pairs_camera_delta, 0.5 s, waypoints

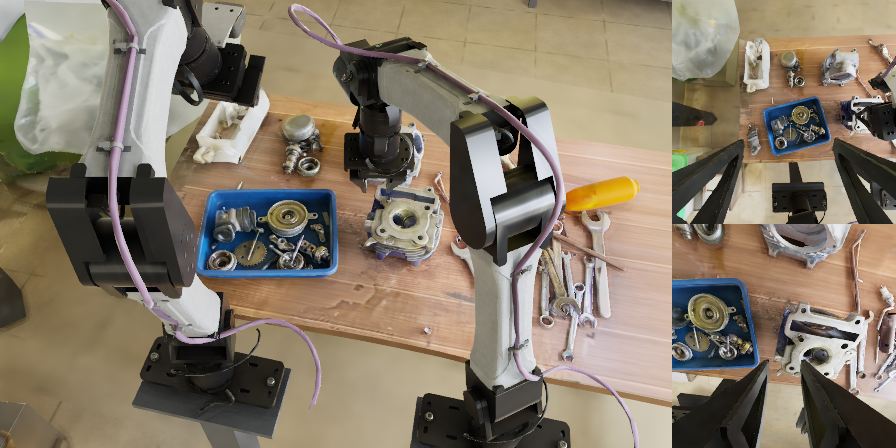R 64 -61 916, 2 55 83, 100 1 -3, 32. L -157 -180 793, 12 19 98, 97 18 -15, 90. Camera 829, 0 -62 -78

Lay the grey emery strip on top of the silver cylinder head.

R: position x=-87 y=+26 z=+84 rotation rx=-5.7 ry=-1.3 rz=-0.1 grip=-9
